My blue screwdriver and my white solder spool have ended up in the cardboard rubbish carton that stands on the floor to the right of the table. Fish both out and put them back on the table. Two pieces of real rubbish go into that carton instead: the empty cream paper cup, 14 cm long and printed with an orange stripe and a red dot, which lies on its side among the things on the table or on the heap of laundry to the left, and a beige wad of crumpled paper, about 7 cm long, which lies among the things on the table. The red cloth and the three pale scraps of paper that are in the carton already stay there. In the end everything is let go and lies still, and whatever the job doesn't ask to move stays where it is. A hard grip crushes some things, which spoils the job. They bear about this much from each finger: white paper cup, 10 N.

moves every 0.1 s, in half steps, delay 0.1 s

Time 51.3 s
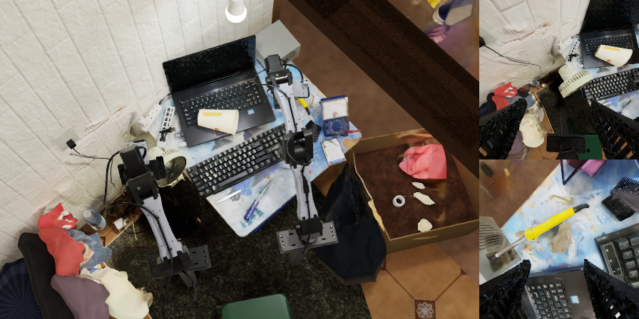C572 R540999483523595520505519402077 L419955396489585552598501520093

R522482504507508489500
R524482504508508488500
R522482504508508488500
R521480506507508489500
R521478508507508489500
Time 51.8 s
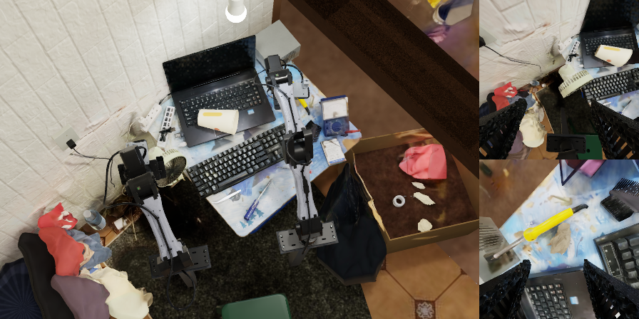C572 R540999483524595519504519402077 L419955396489585552598501520093

R521478508507508489500
R521478508507508489500
R521480506507508489500
R521482506507508489500
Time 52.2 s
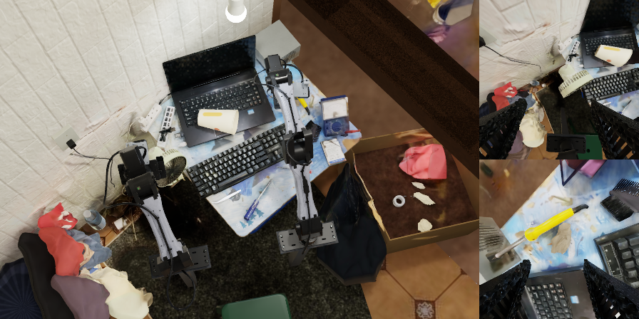C572 R540999483523595520504519402077 L419955396489585552598501520093

R521482506507508489500
R523502508506510487500
R526520511504510485500
R527548514503512482500
R527566516503512482500
R524556517504512485500
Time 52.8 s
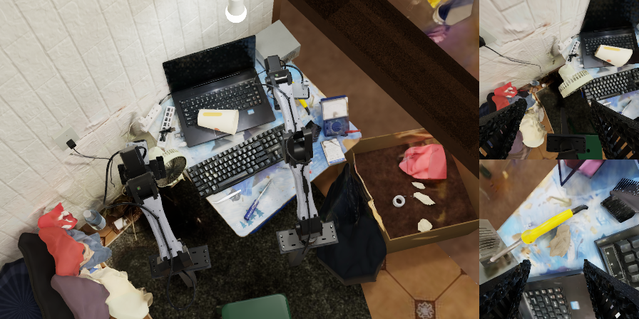C572 R541999482526595517503516401077 L419955396489585552598501520093

R521544520508510486500
R521530522511508489500
R521522520511508489500
R519520520511506489500
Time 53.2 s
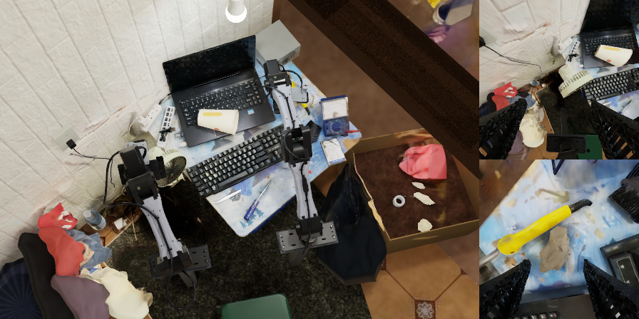C572 R542999482528595514502514401077 L419955396489585552598501520093

R521516522513506489500
R522516518511506489500
R522512518511506489500
R521504520511506489500
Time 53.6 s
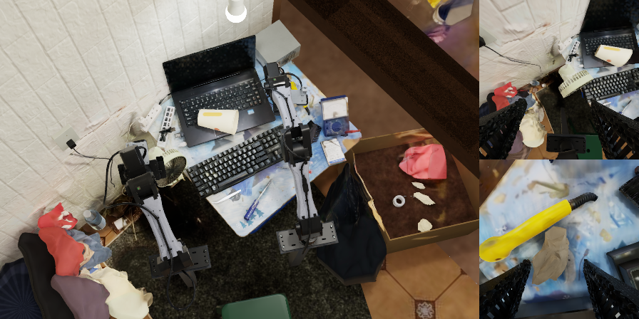C572 R542999482528595515502514401077 L419955396489585552598501520093

R520504518509506488500
R520504518509506488500
R516506517508504492500
R510508515507502496500
R508508515507502496500
R508508515507502496500
R508508515507502496500
R508508515507502496500
R508508515507502496500
R508508515507502496500
R508508515507502496500
R508508515507502496500
R508508515507502496500
R508508515507502496500
R508508515507502496500
R508508515507502496500
R508508515507502496500
R508508515507502496500
R514508518507502496495
R520508524507502496495
R518508524507502496492
R519506522507502496492
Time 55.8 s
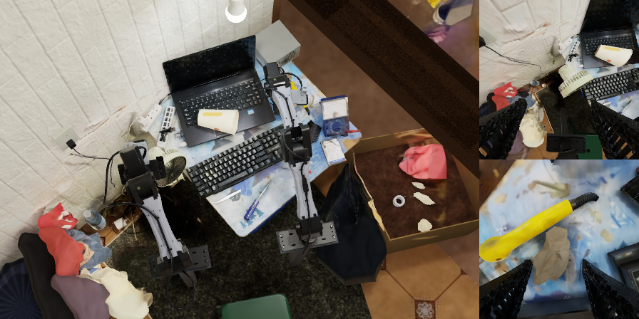C572 R542999483528595515502515401070 L419955396489585552598501520093

R517506521507502496492
R516506519505502495492
R514506516505502495492
R512506516505502495492
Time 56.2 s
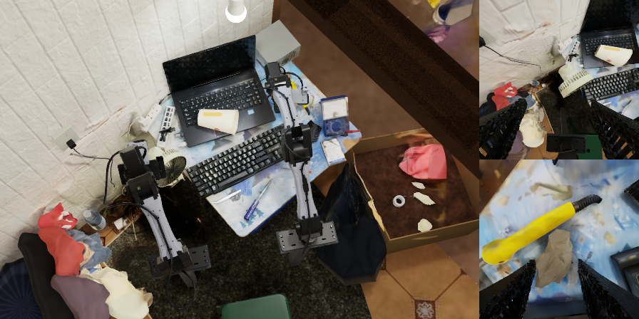C572 R543999483528595516502516401058 L419955396489585552598501520093

R512506516505502495492
R512506516505502495492
R512506516505502495492
R513504514505502497492
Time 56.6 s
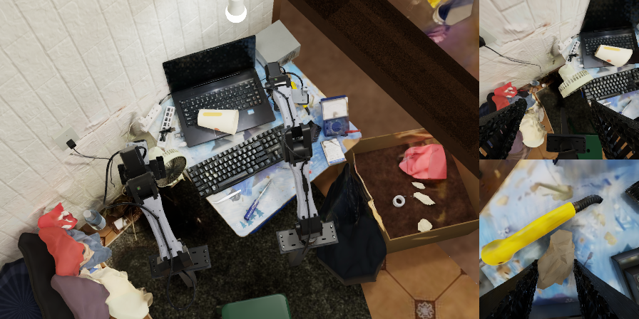C572 R543999484528595516502516401047 L419955396489585552598501520093

R511504513503502497492
R509504511503502497492
R508504508503502497492
R509504505501502496495
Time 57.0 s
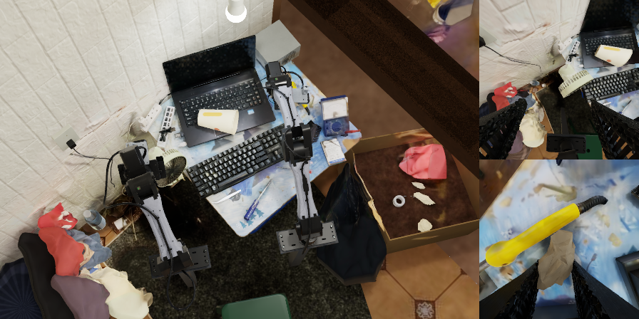C572 R543999485527595517502517401043 L419955396489585552598501520093

R509504505501502496495
R507480498501498496506
R505458489501496498500
R507422467500492500500
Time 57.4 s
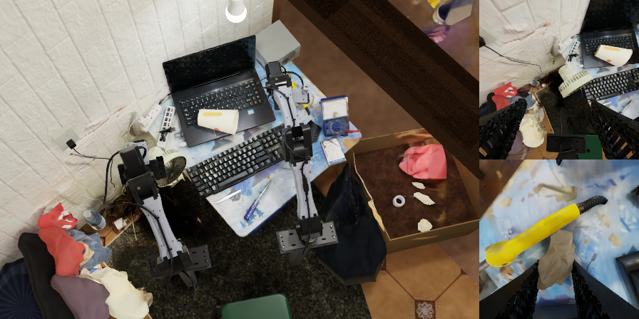C572 R543999485527595517502517401043 L419955396489585552598501520093

R507386446499488502500
R510376426501486504500
R509370422506484508500
R508382425509486507500
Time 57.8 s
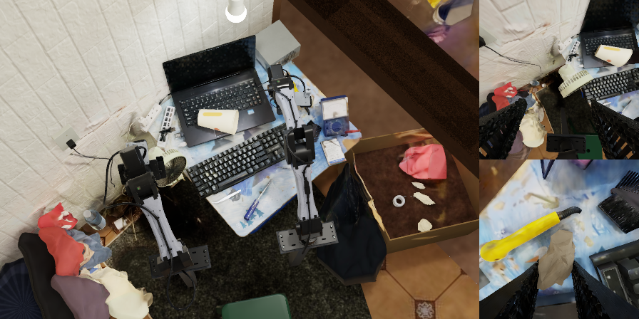C572 R545999474526596513507511401043 L419955396489585552598501520093

R509404430511486507500
R509424430511486507500
R512438420509486507500
R506440450511490505500
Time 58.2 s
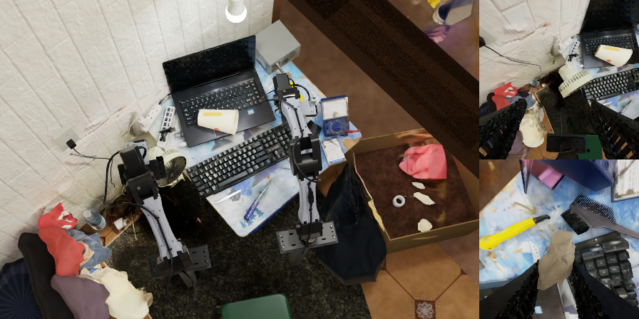C572 R548999460523597512512510401043 L419955396489585552598501520093

R506436454513490506500
R507436446513488506500
R513440421509488507500
R510438441511490505500
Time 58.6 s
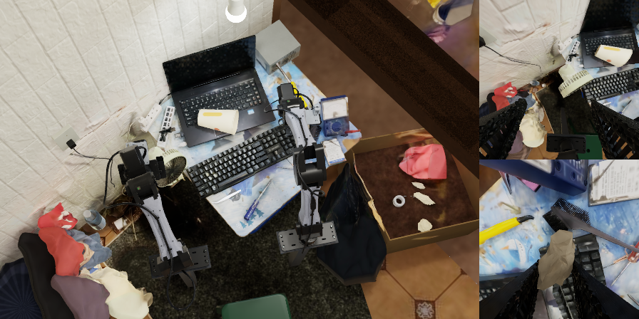C572 R550999450521597513516510402043 L419955396489585552598501520093

R515440446513488506500
R519450439509486505500
R526456420507486506500
R520454441507488504500
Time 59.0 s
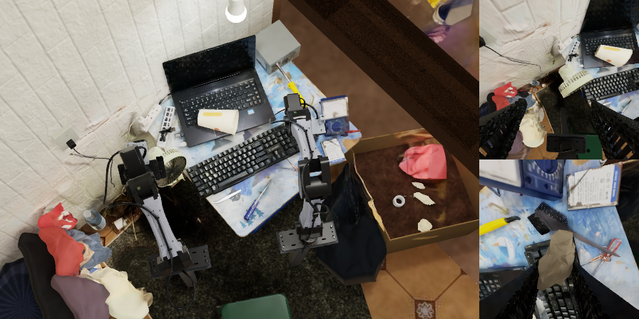C572 R554999440518597514519510402043 L419955396489585552598501520093

R528456450509486505500
R539464448508484502500
R553472434503482503500
R538468452506484502500
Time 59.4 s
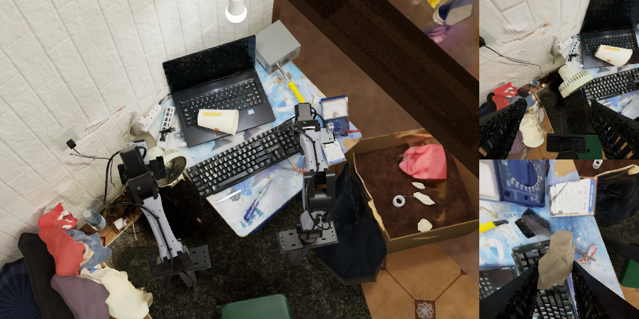C572 R561999431516598514523510403043 L419955396489585552598501520093

R544472469506480502500
R552482475506478500500
R568492471504478501500
R551484479506482500500
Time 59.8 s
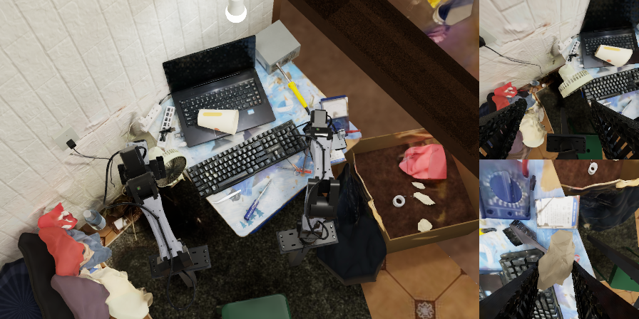C572 R572999425514598512527508404043 L419955396489585552598501520093

R548482499509480498500
R553484510511478497500
R569492513509478496500
R555494511507482498500
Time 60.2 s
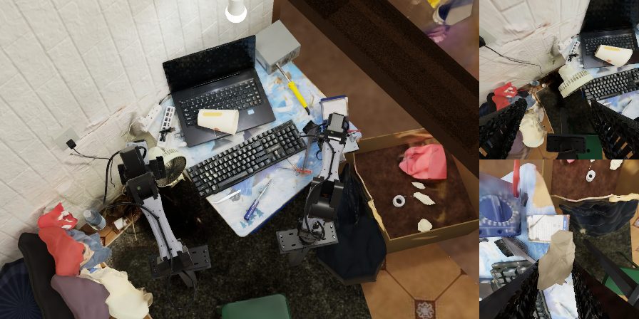C572 R582999424514598513531508405043 L419955396489585552598501520093

R553500519505480497500
R559498529507480498500
R573496537511480497500
R562484538514484495500
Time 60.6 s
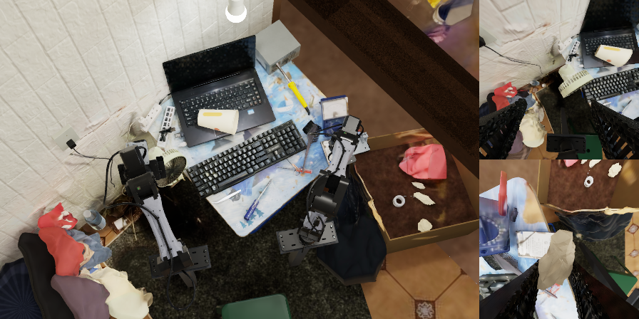C572 R592999424511599510536505407043 L419955396489585552598501520093

R561482542514482494500
R564482545514482494500
R579490546514482495500
R565486536512486495500
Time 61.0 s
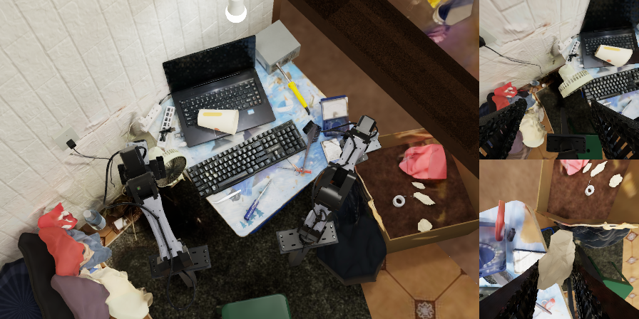C572 R603999427511599512541506409043 L419955396489585552598501520093

R563488536512484493500
R564492540514482494500
R577500546514480494500
R562494538514484494500
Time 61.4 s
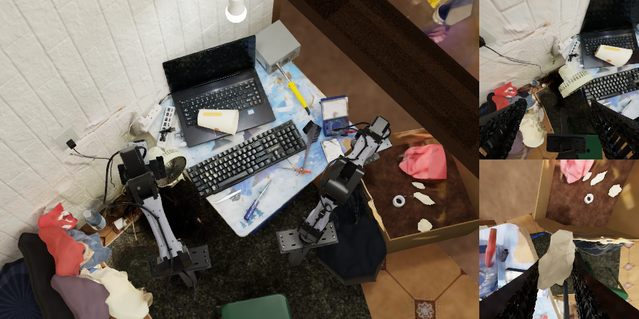C572 R613999429510599512545506411043 L419955396489585552598501520093

R560500537514484494500
R559504541514482494500
R572514547516482494500
R558506539514486494500
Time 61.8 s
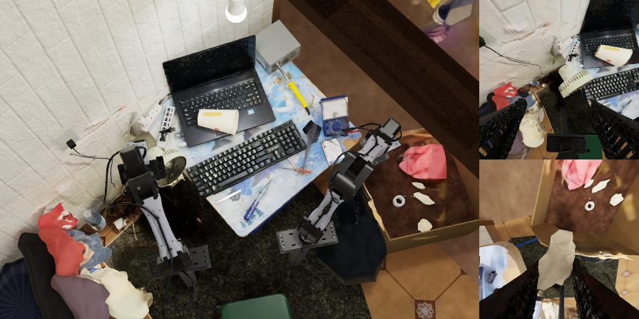C572 R622999431509599514549508413043 L419955396489585552598501520093

R553510535514484494500
R552516539517482492500
R559530543519482493500
R548518536516486494500
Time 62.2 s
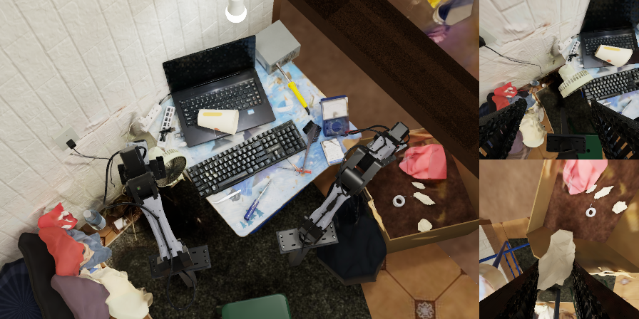C572 R629999432508598516554509416043 L419955396489585552598501520093

R544522535517486492500
R543524541517484490500
R546538544519482491500
R539524540517486492500
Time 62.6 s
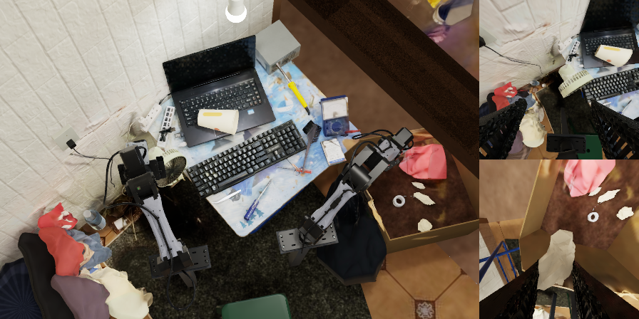C572 R633999432507598518558511419043 L419955396489585552598501520093

R536528535517486492500
R535530539519486491500
R534544541519484491500
R527530537517486492500
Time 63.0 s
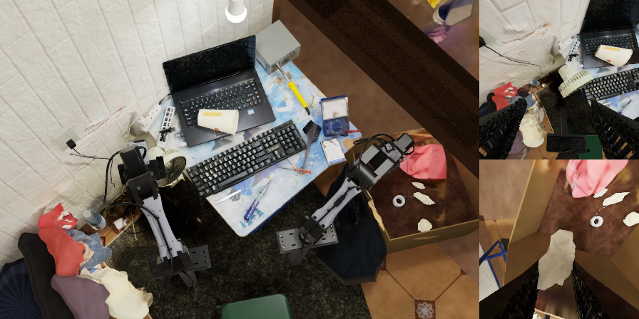C572 R635999432506598520561513422043 L419955396489585552598501520093

R526532534517486492500
R531532540519486491500
R533546540519486491500
R528532535517488492500
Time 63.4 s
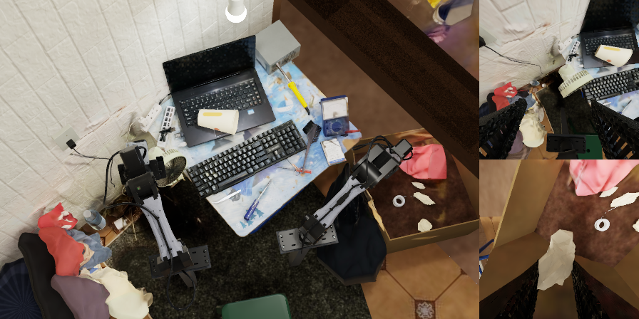C572 R636999432504597523565514425043 L419955396489585552598501520093

R524534534516488494500
R529534537519488493500
R533546540519486491500
R526534534517488492500
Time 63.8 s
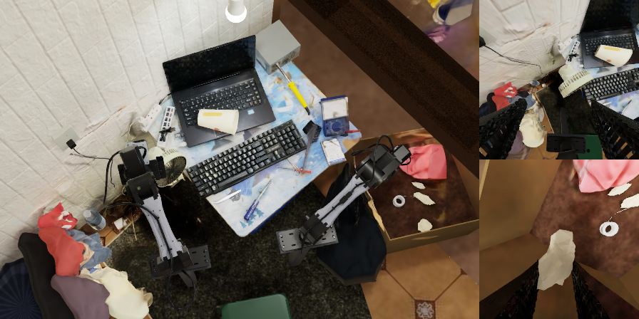C572 R637999432503597525568516428043 L419955396489585552598501520093

R522536533516488494500
R527538538517488492500
R532548542519486491500
R526534534516488494500
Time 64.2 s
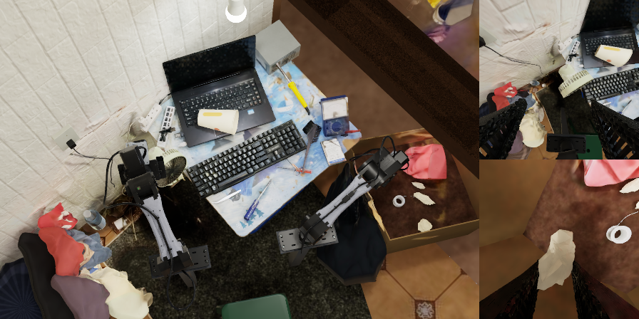C572 R638999432503596528571518431043 L419955396489585552598501520093

R519538530514490495500
R522540533512494495500
R527550538514494494500
R520536532512496495500
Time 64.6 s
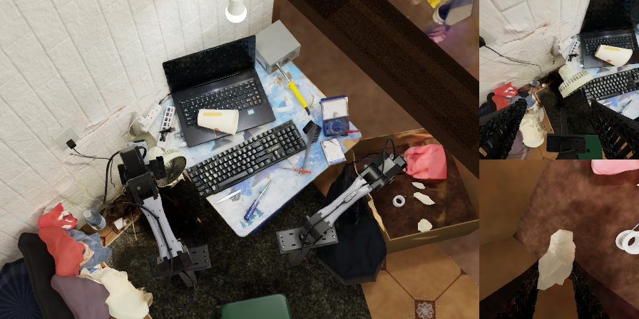C572 R639999432502596529572518433043 L419955396489585552598501520093

R515534529512496495500
R518526532512496495500
R525524538512496493500
R522520535512496495500
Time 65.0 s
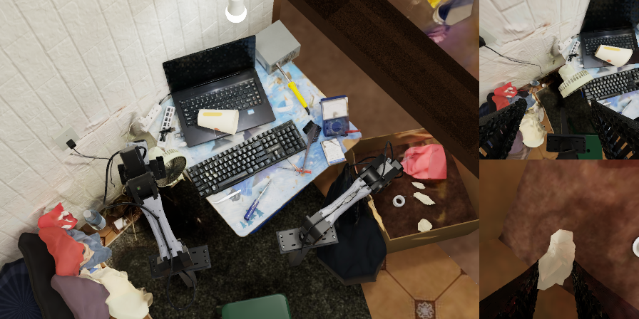C572 R638999431502596529572518433043 L419955396489585552598501520093

R518512532509496496500
R518506532509496496500
R518500532509496496500
R517496529509496496500
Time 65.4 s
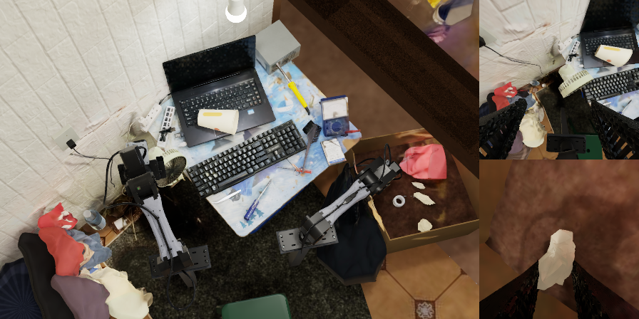C572 R638999432503595530572518433042 L419955396489585552598501520093

R515496529509496498500
R513496527509496498500
R515496529509496498500
R512492526509496498500
